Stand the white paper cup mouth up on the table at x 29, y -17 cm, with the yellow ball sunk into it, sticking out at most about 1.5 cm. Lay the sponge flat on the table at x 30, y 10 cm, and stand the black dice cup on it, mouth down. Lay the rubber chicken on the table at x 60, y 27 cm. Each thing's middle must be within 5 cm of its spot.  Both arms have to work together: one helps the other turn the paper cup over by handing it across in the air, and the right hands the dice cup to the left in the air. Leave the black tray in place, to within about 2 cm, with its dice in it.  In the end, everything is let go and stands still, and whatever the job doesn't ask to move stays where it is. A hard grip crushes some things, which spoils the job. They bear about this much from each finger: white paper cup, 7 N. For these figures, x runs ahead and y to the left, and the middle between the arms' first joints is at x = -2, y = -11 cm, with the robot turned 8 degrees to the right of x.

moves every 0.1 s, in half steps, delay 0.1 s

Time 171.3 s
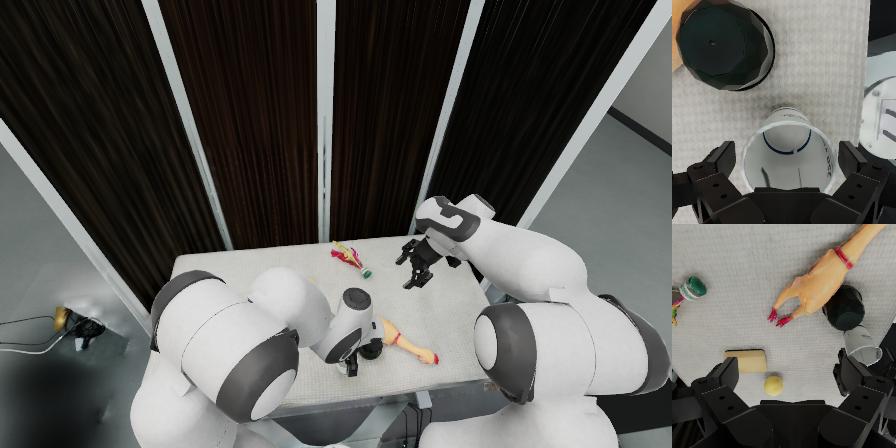C546 R552710395450587494511500401085e572603291 L512753349500600499511499401085e460604293

hold
L499464498
L499432498
L476422515
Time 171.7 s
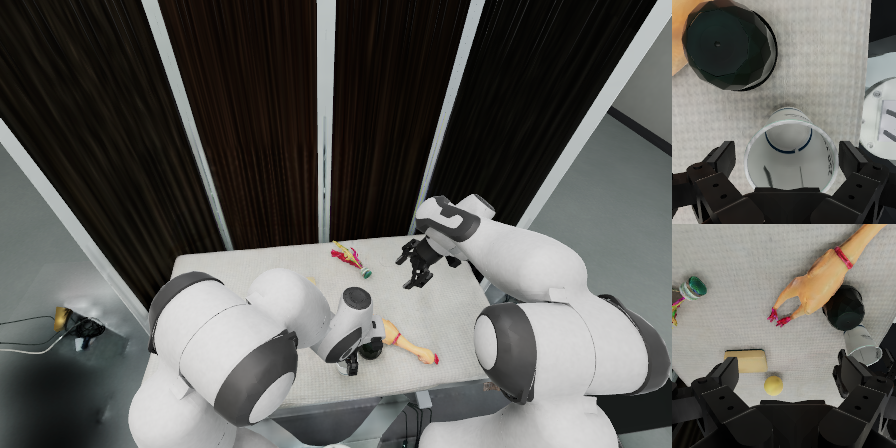C546 R552710395450587494511500401085e572603291 L512751349499600499512500401085e460604291

L457422533
L446436541
L431468549
L422496553
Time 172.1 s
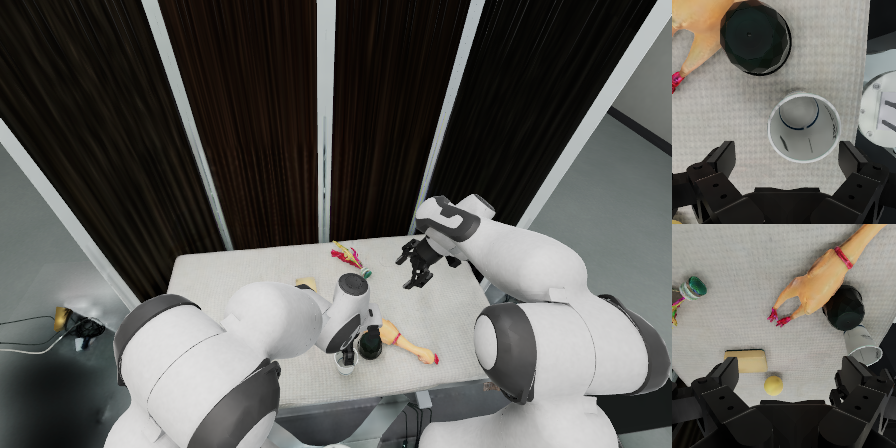C546 R552710395450587494511500401085e572603291 L507740353499600501512501401085e456602282

L418516553
L439522538496504498500
L441524542496504498500
L443526548496506498500
